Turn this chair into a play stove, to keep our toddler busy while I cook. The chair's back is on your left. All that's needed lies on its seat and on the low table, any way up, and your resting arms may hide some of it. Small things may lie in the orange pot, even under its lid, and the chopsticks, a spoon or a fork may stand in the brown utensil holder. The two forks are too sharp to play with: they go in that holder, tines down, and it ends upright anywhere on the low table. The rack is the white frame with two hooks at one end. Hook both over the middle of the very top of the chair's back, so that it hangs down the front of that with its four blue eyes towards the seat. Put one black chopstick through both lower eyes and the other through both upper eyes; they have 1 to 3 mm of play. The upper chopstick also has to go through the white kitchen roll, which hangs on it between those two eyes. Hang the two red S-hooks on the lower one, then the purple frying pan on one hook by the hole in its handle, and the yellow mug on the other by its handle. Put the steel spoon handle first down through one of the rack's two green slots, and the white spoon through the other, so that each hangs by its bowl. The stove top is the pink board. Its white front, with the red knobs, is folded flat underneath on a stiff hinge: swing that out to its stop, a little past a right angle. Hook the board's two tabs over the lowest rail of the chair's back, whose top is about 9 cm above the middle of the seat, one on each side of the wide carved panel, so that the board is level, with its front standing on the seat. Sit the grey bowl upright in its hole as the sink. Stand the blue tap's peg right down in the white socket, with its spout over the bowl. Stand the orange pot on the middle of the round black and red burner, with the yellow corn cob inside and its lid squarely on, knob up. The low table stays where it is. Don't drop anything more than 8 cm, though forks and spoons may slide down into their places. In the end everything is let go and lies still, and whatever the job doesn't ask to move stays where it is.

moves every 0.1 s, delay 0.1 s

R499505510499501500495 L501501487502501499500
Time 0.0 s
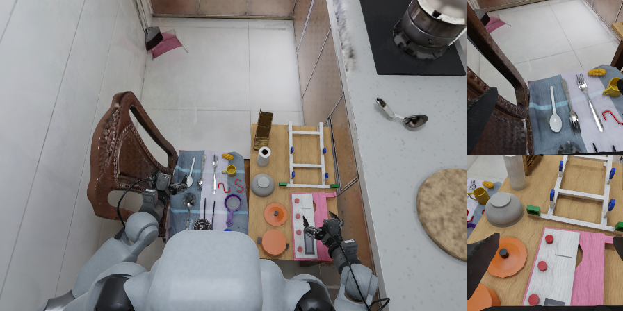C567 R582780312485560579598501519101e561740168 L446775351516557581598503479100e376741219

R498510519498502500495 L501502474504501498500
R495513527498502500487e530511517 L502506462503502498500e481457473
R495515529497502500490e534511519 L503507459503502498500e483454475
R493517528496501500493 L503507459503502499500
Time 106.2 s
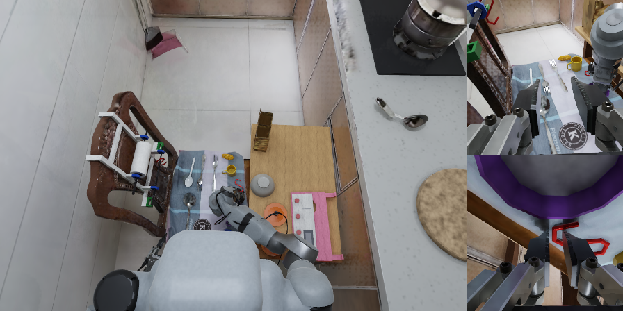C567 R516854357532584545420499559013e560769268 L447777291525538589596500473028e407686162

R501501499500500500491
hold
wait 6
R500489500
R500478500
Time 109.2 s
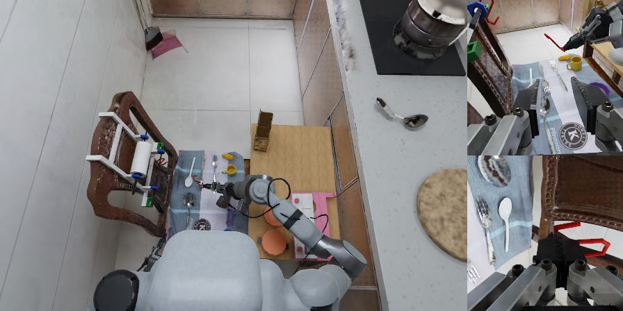C567 R470803346422555529442419498004e594757262 L447777291525538589596500473028e407686162

R479480500501489514497e505487525
R479481499502489513497
R479483497501489514497
R476482496501488515497e491493527
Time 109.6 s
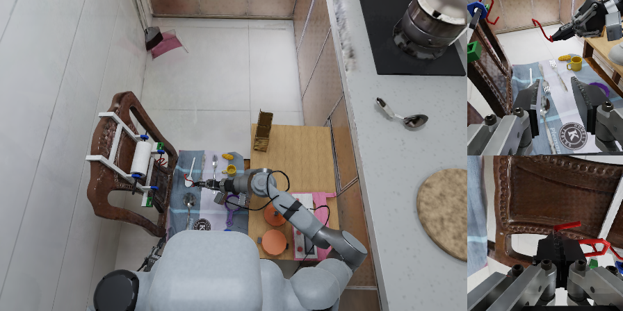C567 R461793344408536516463408488004e593754270 L447777291525538589596500473028e407686162

R477482499501489514497e490489533
R478483499501489513497
R476482497501488514497
R476482497501488514497e476492534
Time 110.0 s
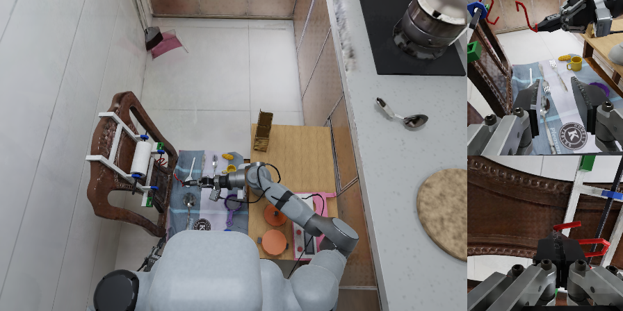C567 R452783341401513499487402483004e587752280 L447777291525538589596500473028e407686162

R477482499501489514497e474487538
R477485498502489513497
R480489499501491510497
R484492500501493508497e474487527
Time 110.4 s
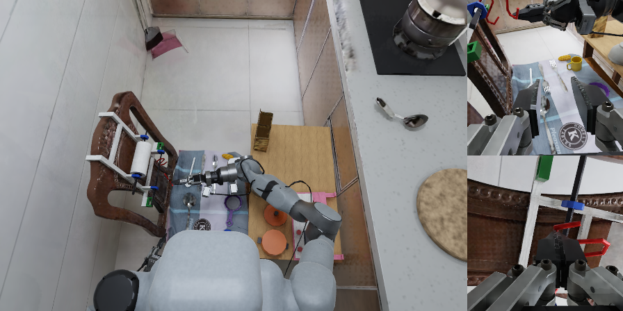C567 R443774339402491483512402482004e577749292 L447777291525538589596500473028e407686162

R493497502501496504497e487488519
R498504501
R500503501
hold
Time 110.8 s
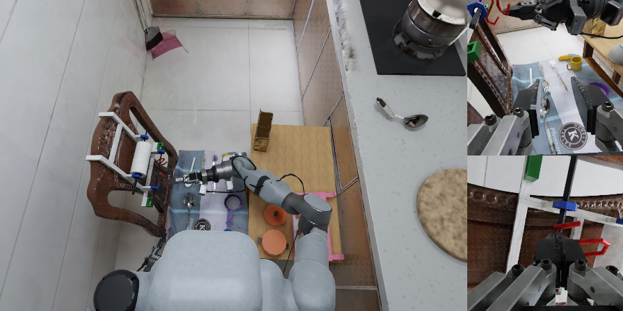C567 R440772339403486479518403482004e571747298 L447777291525538589596500473028e407686162

hold
hold
hold
hold
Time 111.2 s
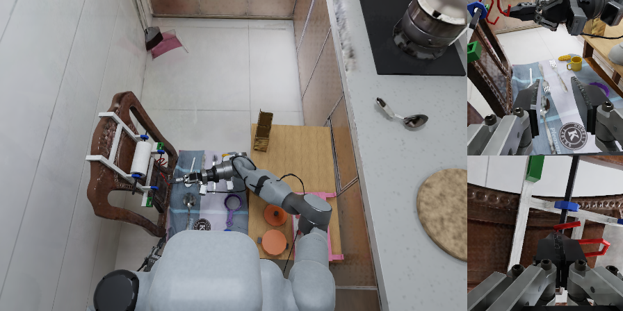C567 R440773339403486478518403482004e570747298 L447777291525538589596500473028e407686162

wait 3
R496502500500497500497
R492503499501494501497
R489506501501496501497
R490509504501498500497e482487516
R492511503e486487515
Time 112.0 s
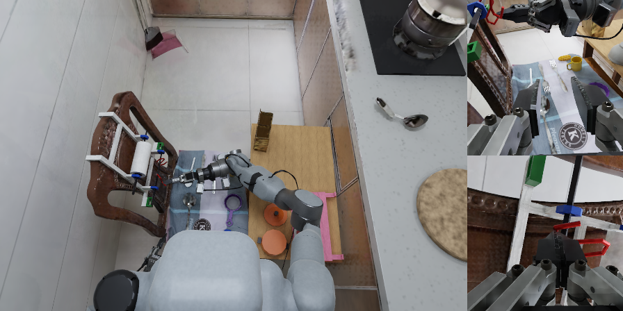C567 R436773338405484472521404482004e563745302 L447777291525538589596500473028e407686162

R492514501
R496509501
R498508501
R498508501e494495505
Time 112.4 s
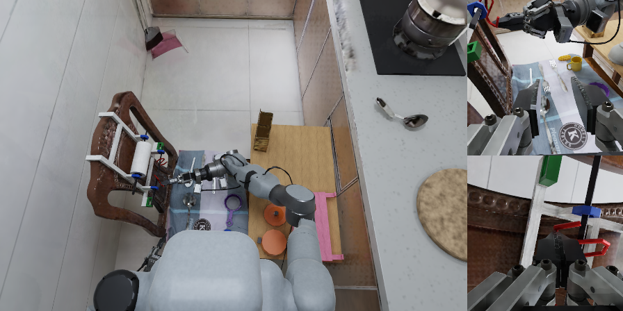C567 R434777339405486471520404481004e558742305 L447777291525538589596500473028e407686162

R497509500e493495506
R499508499
R500505501
R500505501
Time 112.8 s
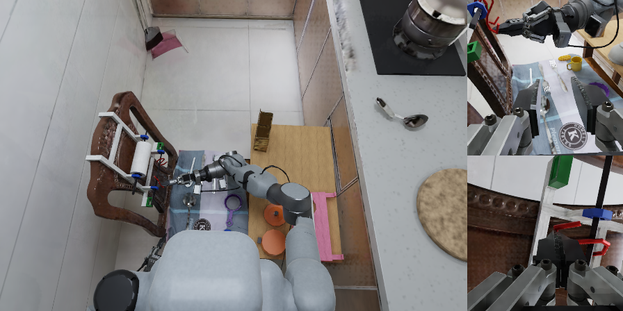C567 R433779339405486471520404481004e556741306 L447777291525538589596500473028e407686162

R500506500
R500508500
R500506500e497496503
R500503500499501500514e499495504
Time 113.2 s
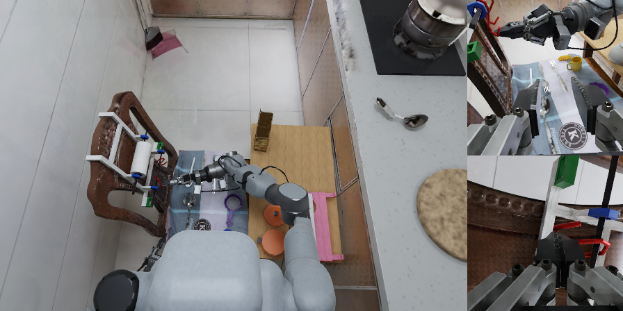C567 R433781339405485472520404481004e554742306 L447777291525538589596500473028e407686162

R501502499500500499514
R500501499500500499511
hold
hold
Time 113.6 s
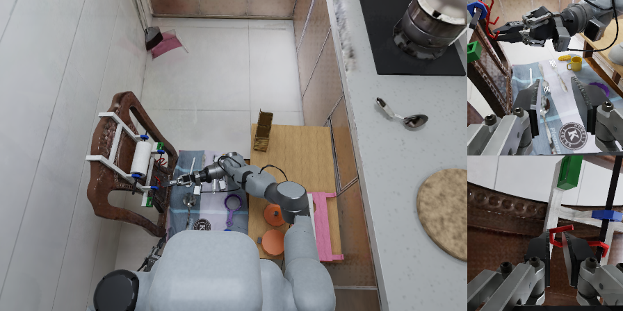C567 R433782339405486472520404482015e554740307 L447777291525538589596500473028e407686162

hold
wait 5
R511501504501502499500
R522503507501503498500
R531508511501505495500
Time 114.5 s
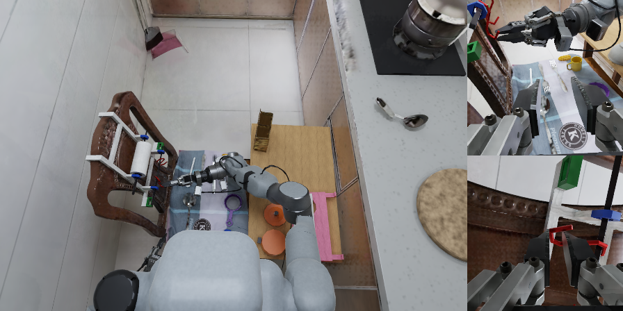C567 R436783340404487474518403481016e557740307 L447777291525538589596500473028e407686162

R530511512501507492500
R521506507501505495500
R512510507501506492500
R507521510501508486500e524486500
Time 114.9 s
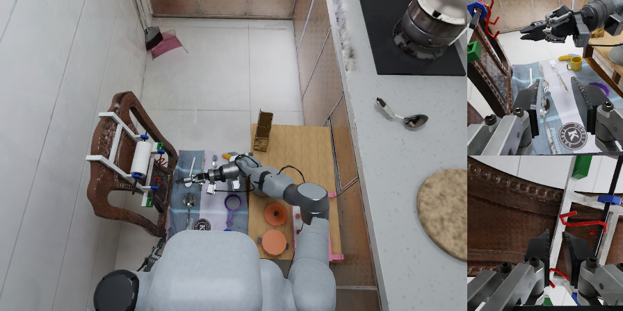C567 R446788345402498482506402479016e571738305 L447777291525538589596500473028e407686162

R512524512500509484500e526483500
R512526510500509484500
R511526509500509485500
R510525510500509484500
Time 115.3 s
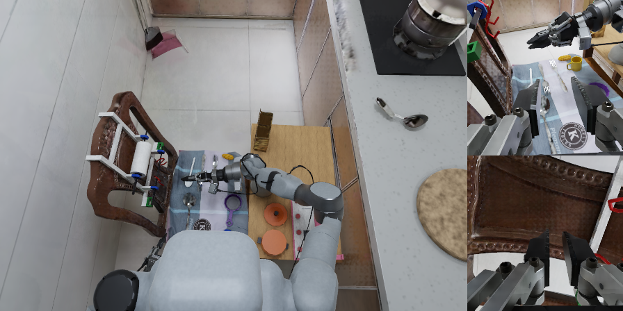C567 R451799351402521497480404479016e580733304 L447777291525538589596500473028e407686162

R509524512501509484500
R509522512501509485500
R511525512500509484500
R511525513500509484500
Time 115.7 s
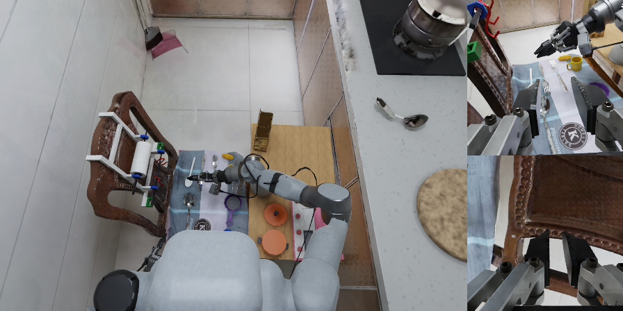C567 R455811357411544510455412483016e584731303 L447777291525538589596500473028e407686162

R510524514501510485500
R509525513501510484500
R508526511500509484500
R507525511500509485500
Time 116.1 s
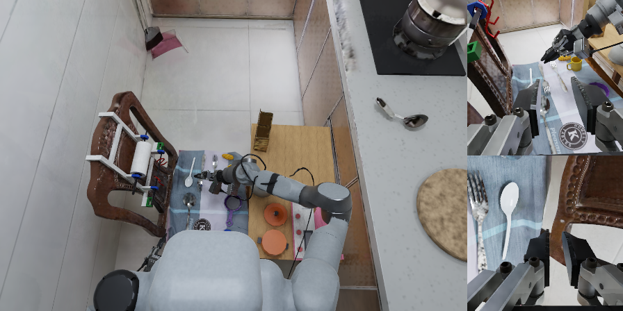C567 R461823363426563524433426491016e583731304 L447777291525538589596500473028e407686162

R510527512500509484500
R509526511500509485500
R504516507501505491500
R505514506500504492500
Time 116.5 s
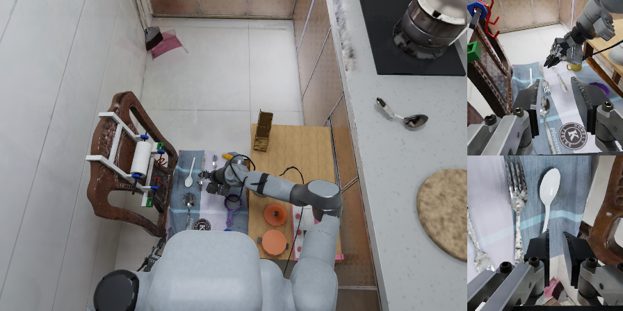C567 R465833368444577532419441500016e577732306 L447777291525538589596500473028e407686162

R508517507500505491500
R504514507500505492500e485509501
R504512505500504493500e488509499
R502508504500503496500
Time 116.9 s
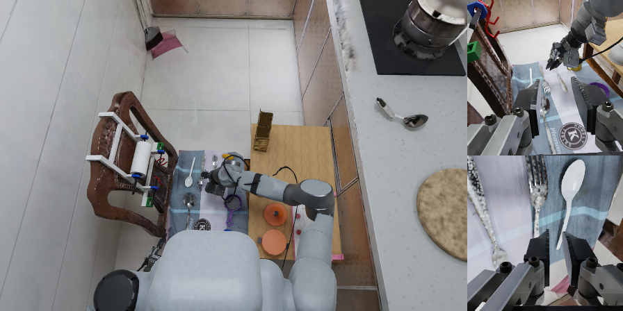C567 R467838371456583536413451506016e572733307 L447777291525538589596500473028e407686162

R501506504501502497500
R503506504501502497500
R502506503500502497500
R502507503500502496500
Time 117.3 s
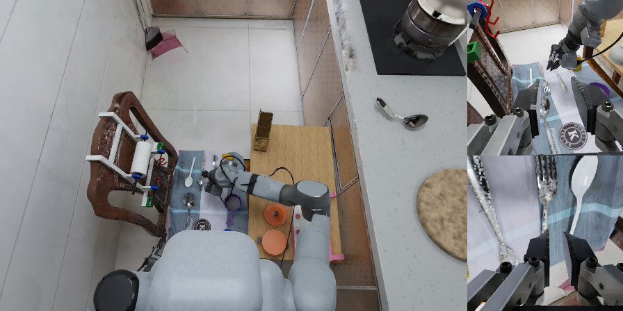C567 R468841373461584538411455508016e569735307 L447777291525538589596500473028e407686162

R501507503500502496500
R501507502500501497500
R502505501
R502503500
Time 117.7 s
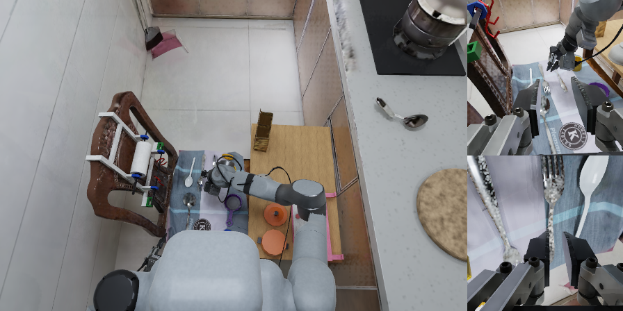C567 R469843374465586538409459510016e566735308 L447777291525538589596500473028e407686162

hold
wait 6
R496511505501500502500
R493520509502500503500
R498518505
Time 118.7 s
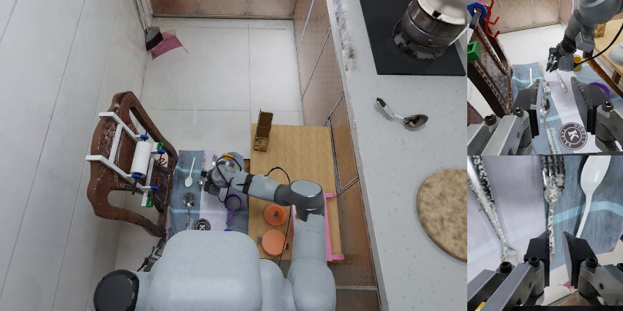C567 R468845375464585539410457510016e565737308 L447777291525538589596500473028e407686162

R499515505501500501500
R496513508
R495514506
R497512505500500501500e490510494
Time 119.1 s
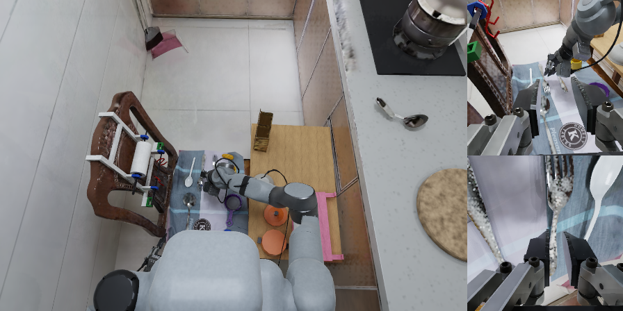C567 R466851377463584540411456509016e560740307 L447777291525538589596500473028e407686162

R498508505e494509494
R499507503
R496504504
R496503504
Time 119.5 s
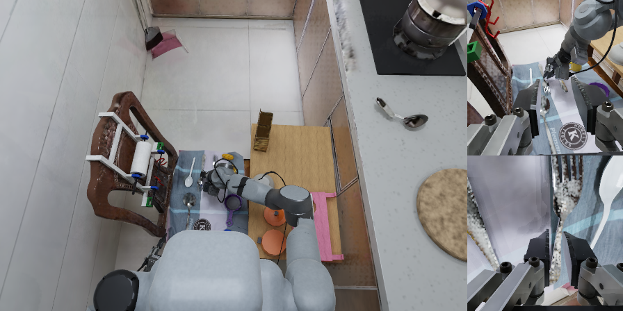C567 R465855378462583540411455509016e557743305 L447777291525538589596500473028e407686162

R498504504
R498504503
R498504503
R498502502500500500484
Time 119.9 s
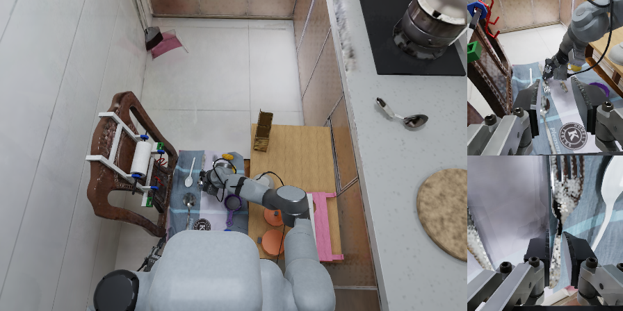C567 R464857380462583540411455509016e554743305 L447777291525538589596500473028e407686162

R500502501500500500484
R500501500500500500491
R500501500500500500495
R501501499500500500495
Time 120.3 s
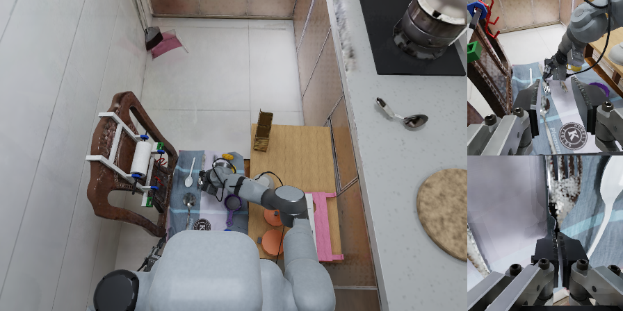C567 R464857380462583541411455509006e554743305 L447777291525538589596500473028e407686162

R501501499500500500495
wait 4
R501489499
R501478499
R505460504504499501495
R508449507508499502495
R521448506513497502495
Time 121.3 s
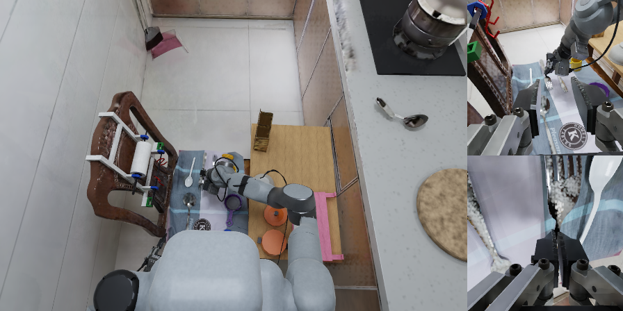C567 R467848380463582543411455508006e562740306 L447777291525538589596500473028e407686162

R527449505517496502495
R533452503518496501495e554488483
R531453502518495501495e549489479
R530452503518496502495
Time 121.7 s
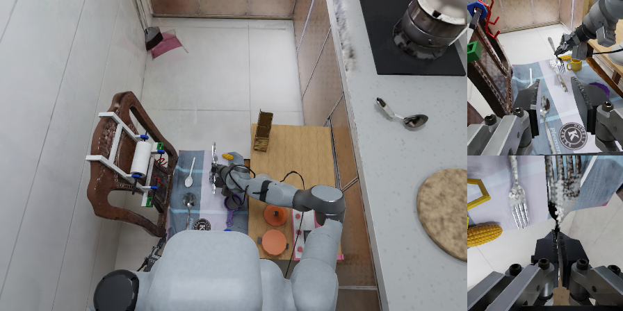C567 R481829383460569560411455493006e583734302 L447777291525538589596500473028e407686162

R532452504518496502495
R533453504518496502495
R534453505519496501495
R535454504518497501495
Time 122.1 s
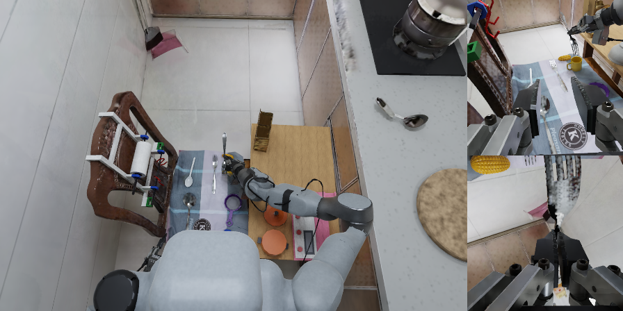C567 R495811386455551574413457476006e600728293 L447777291525538589596500473028e407686162

R535454504518497501495
R536453506519497501495e528488471
R537455506518496500495e525491470
R538455507518497501495
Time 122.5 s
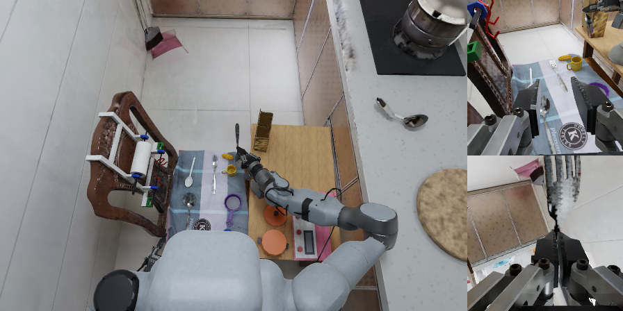C567 R510793388450529582415465461006e612722283 L447777291525538589596500473028e407686162

R539453508519498501495
R539455508519497501495
R540456510518497500495e513498475
R538461524518498500495e504509484
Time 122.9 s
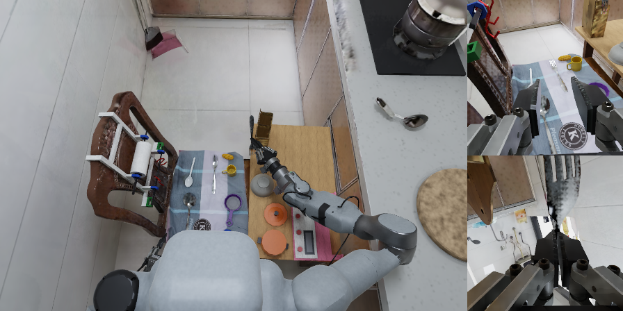C567 R524775389445506583418475448006e619718275 L447777291525538589596500473028e407686162

R535465536518499501495
R524480541514500500495
R514492538508501500495
R506496532505500500495e483525509
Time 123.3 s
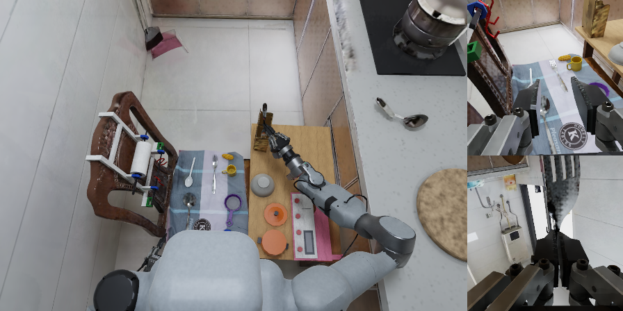C567 R534765401443488581420486442006e617723273 L447777291525538589596500473028e407686162

R506495527505500500495e484526504
R509496520504501501495
R506498516
R503496515502501501495
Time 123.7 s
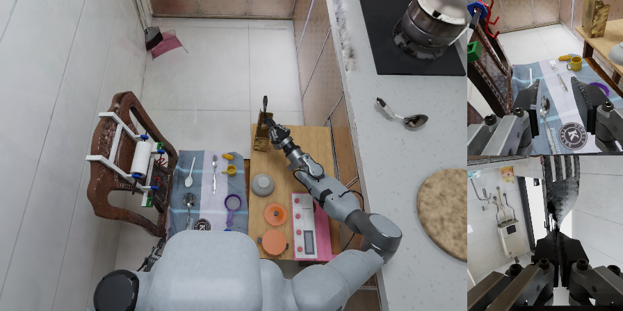C567 R535765410442484580420489440006e612730276 L447777291525538589596500473028e407686162

R501495513e489516501
R501495511502500500495e490517498
R504496510
R504497509502501501495
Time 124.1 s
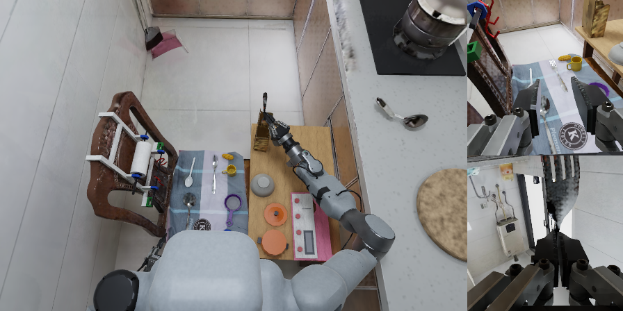C567 R535764413442483580421490440006e608734277 L447777291525538589596500473028e407686162

R501496508
R501496509e491512500
R502496508e491513498
R503495505
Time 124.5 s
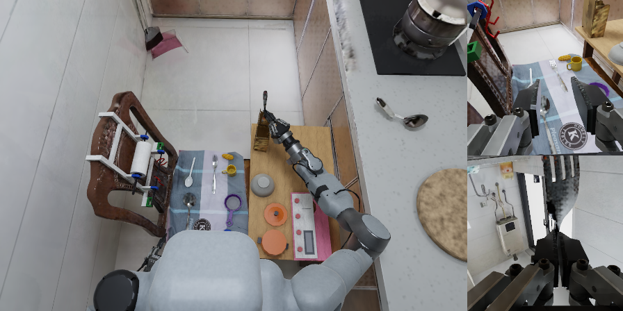C567 R536764416442482579421491440006e606737277 L447777291525538589596500473028e407686162

R502497502
R500497502
R500497502
R500496502
R500496502
R500496502
R500496502
R500496502
R499497501
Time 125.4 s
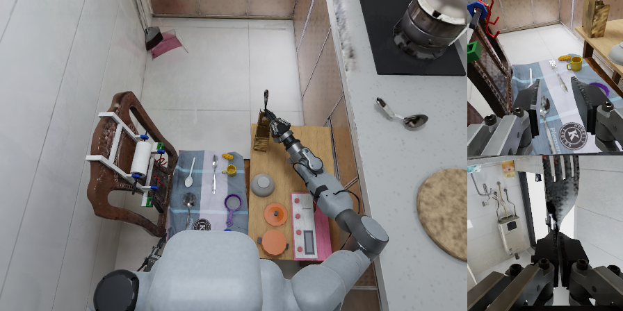C567 R536764417443481580420491440006e605739277 L447777291525538589596500473028e407686162

R500498501
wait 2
R499510498499497499495
R499521496497494499495
R503531496497496499495
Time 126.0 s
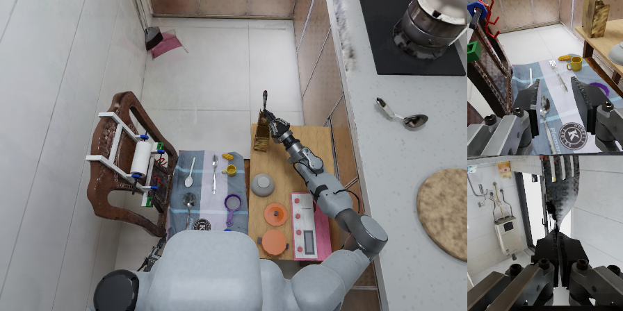C567 R535766416440482578422491438006e604739277 L447777291525538589596500473028e407686162

R504533496e485518498
R502524497e487518495
R504521497
R504517498
